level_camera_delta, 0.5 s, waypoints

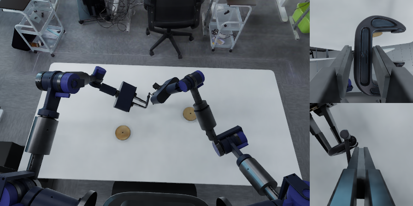R 14 1032 558, -40 86 33, 63 -1 78, 0. L -47 1124 534, 86 48 -17, 25 -11 96, 23. Camera 1236, 1 90 44, 100 -1 0

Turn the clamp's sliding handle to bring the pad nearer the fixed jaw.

R489502480500500499500 L500499502500500500477
